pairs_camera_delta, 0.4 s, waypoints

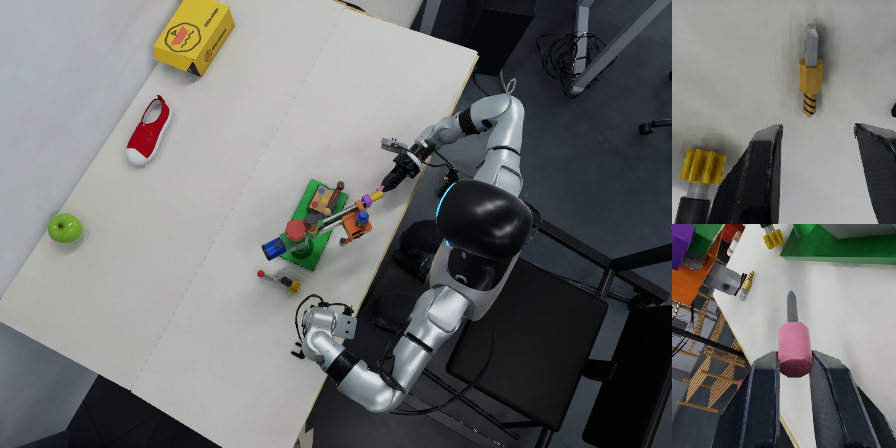R 124 -91 1142, -70 72 2, -26 -28 92, 12. L -53 231 1071, -13 22 97, -20 95 -24, 32. Camera 1159, 0 -24 -97

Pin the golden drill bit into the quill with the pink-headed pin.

R: position x=-6 y=+51 z=-26 rotation rx=-1.9 ry=+0.9 rz=-1.3 grip=-12 | L: rotation rx=-0.1 ry=+0.0 rz=+0.0 grip=-1
